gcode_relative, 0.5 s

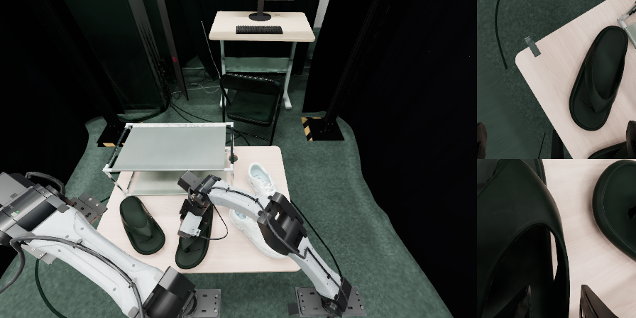R 244 255 62, -24 50 -83, 21 87 45, 35. L 140 468 311, 23 40 -89, 86 -51 0, 98. Camera -52 65 816, 63 -1 -78, -2 -100 0

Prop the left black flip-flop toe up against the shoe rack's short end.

T1 G91 G1 X1.5 Y5.0 Z-10.2 A0.1 B-0.2 C-0.4 S35.2
